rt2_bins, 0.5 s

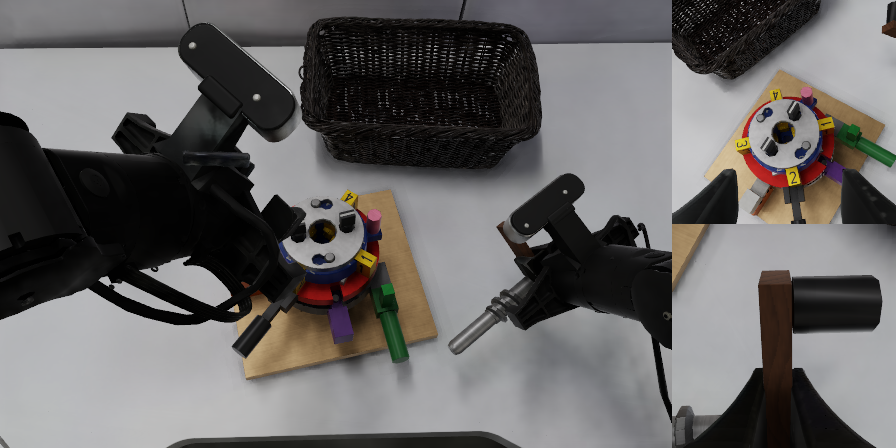R 279 -199 111, 52 22 -82, 60 -78 17, 10. L 225 53 325, 53 -39 -76, -70 -71 -12, 43. Camera -9 9 698, 50 -1 -87, -1 -100 1

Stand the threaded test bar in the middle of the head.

0 141 155 161 110 76 174 255 128 128 128 128 128 128 143
